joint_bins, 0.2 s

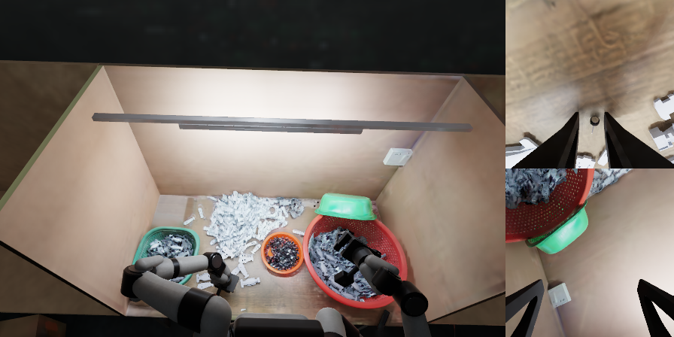R joints 49 67 125 -142 25 -41 -84, 277 -264 418, 77 1 -64, 33 85 41, 89. L joints -59 57 -94 -113 -74 -38 -41, 248 159 13, -1 1 -100, 36 93 1, 23. Camera -91 66 1234, 63 -1 -77, 1 -100 2

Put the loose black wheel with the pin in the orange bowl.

128 128 128 128 128 128 128 252 128 126 129 130 129 126 129 0
